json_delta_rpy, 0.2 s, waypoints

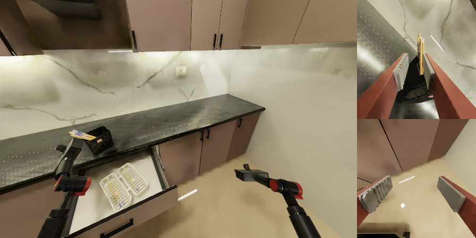R 605 -404 -131, 73 0 -69, 0 -100 1, 70. L 578 604 146, 83 55 -9, 45 -56 70, 21. Base. Camera 100 1 579, 86 3 -51, 2 -100 -2

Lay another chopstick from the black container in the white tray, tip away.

{"right": {"position": {"x": 0.0, "y": 0.1, "z": -0.2}, "rotation": {"roll": 0.0, "pitch": 0.1, "yaw": 0.1}}, "left": {"position": {"x": 16.9, "y": 11.5, "z": 13.4}, "rotation": {"roll": -0.5, "pitch": -2.1, "yaw": -0.5}, "grip": 0.31}, "base": {"forward": -0.1, "left": 0.0, "turn_left": 0.0}}
